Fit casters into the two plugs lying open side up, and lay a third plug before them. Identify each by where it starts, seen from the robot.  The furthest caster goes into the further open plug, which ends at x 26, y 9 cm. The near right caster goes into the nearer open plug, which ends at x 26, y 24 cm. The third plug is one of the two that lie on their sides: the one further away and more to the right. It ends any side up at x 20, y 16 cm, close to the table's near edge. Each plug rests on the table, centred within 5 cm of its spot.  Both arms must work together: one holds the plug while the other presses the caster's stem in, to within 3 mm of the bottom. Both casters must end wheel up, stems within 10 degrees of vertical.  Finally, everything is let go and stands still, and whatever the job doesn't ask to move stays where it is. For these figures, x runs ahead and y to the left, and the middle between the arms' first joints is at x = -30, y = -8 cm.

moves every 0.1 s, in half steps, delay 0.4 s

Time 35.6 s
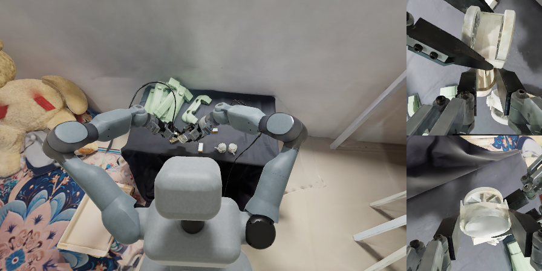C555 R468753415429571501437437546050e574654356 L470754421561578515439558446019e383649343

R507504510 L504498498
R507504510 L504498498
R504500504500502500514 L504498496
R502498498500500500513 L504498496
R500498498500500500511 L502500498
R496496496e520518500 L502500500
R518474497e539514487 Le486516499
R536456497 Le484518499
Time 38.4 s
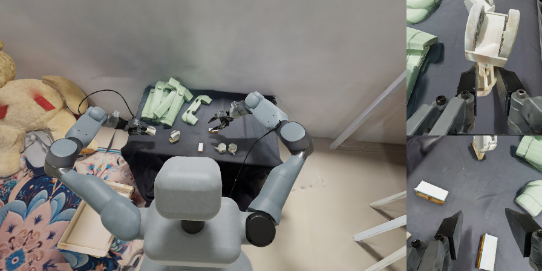C555 R509756438426567499479479596049e587675357 L421761433578562509504510401019e367679341

R511514517482516501500 L498520504
R507510510490510501500 L500510504e500514502
R498512506494506500500 L500510506e498514500
R496514504494504500500 L498512506
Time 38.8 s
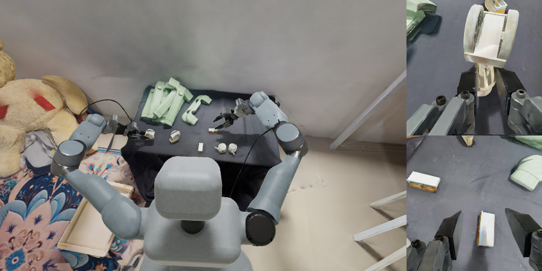C555 R515760443425567499490490599049e585681360 L419770433580559510514499401019e368684344

R496518500494504500500 L496516504
R494516500494504500500 L498512504
R494514502494504502500 L500510506
R494516502494504502500 L500510506
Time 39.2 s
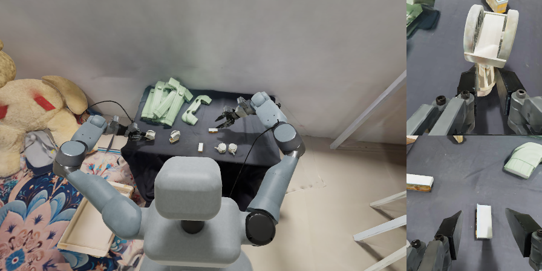C555 R517763445425567500497497600049e584684361 L419773433580559510513499401019e368687345

R496512500496504500500 L500510504
R494506498 L500504504500498500520
R494500498 L500502504500498500520
R494500498 L500502504500498500517
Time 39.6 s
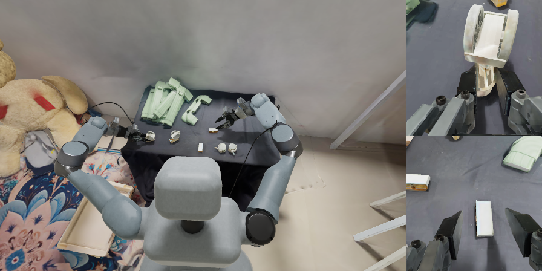C555 R517766446425566500501501600049e583686362 L419776433580559510513499401019e369688345

R496500498 L500502502500498500505
R494500498 L500500502
R494500498
R494500496
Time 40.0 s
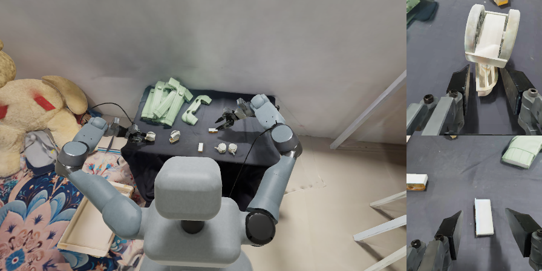C555 R517766446425566500502501600049e583686362 L419776434580559511514499401036e369688346

R494500496
R494500496
R496500498
R496500498
R496500498
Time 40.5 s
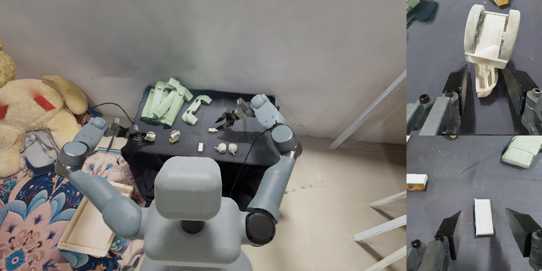C555 R516766446425566500502501600049e583686362 L419776434580559511514499401037e369688345

R496500498
R496500498
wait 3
R490516501 L482488497
R486532503 L465474495
R488532501 L454466498
R496520500 L456464499
R496518502 L456464499
R492528503 L456466499
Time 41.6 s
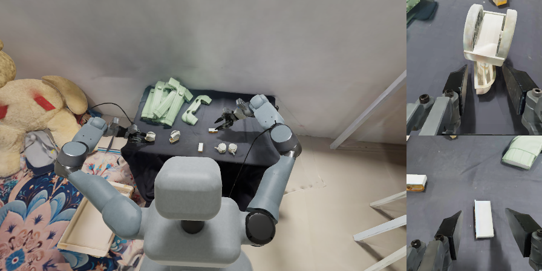C555 R515769446425566500501501600049e582687362 L416774433580559510514499401037e368688344

R488538501498502500490 L462472499
R488542501498502500490 L470478500
R494526500500500500460 L468474498
R498508500500500500460 L460468497
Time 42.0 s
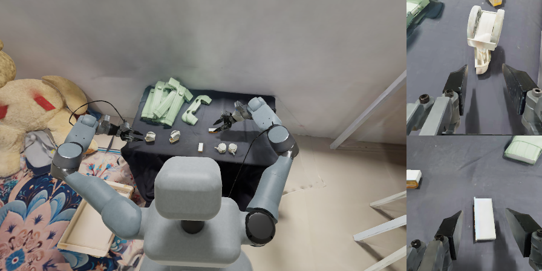C555 R513774446425566500501502600047e580691363 L407766431580559511514499401037e366686342

R502498502500500500472 L472478502
R502498502500500500477 L490492505
R502478502500506500477
R500458502500512500477
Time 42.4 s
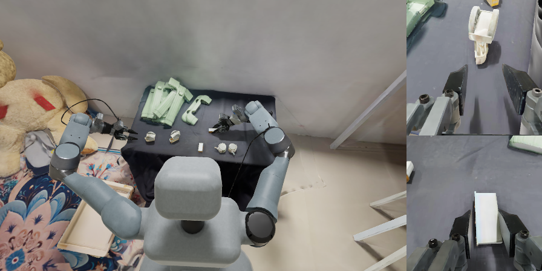C555 R511779446425566500501502600024e579693364 L400762431580559511514499401037e366686341

R490442495502512500490
R475440486500510500490
R454450475498508500490
R444462472500510502490
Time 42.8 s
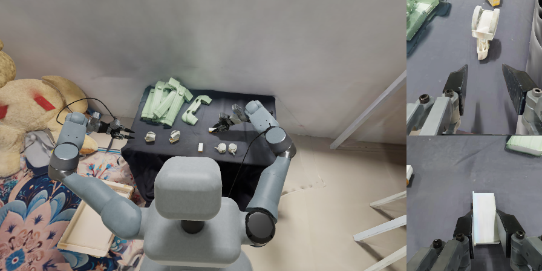C555 R512774447425566503506502600024e581690363 L399761431580559511514499401037e365686341

R435472467500510502490
R433476463498510500490
R431478465498510500490
R433480465500508500490
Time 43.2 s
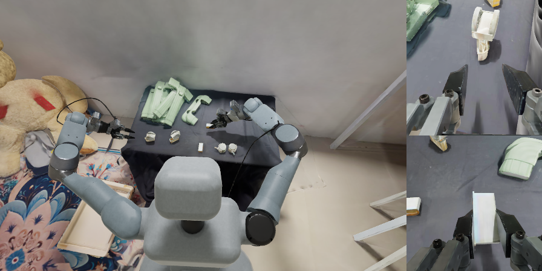C555 R503764444426566511516501599024e587679358 L399761431580559511514499401037e365686341

R433482467500510500490
R431482467500510502490
R431484467500510502490
R433486467498510500490
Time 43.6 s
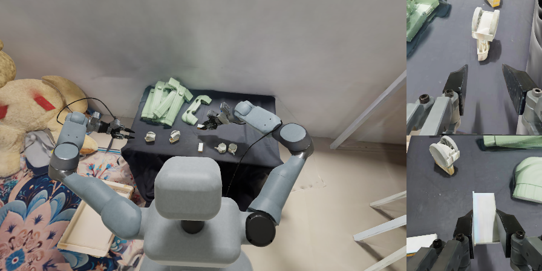C555 R489760438427566518525501597024e589674356 L399761431580559511514499401037e365686341

R429486465500508500490
R429486465500508500490
R431488465500510500490
R431488467500510500490
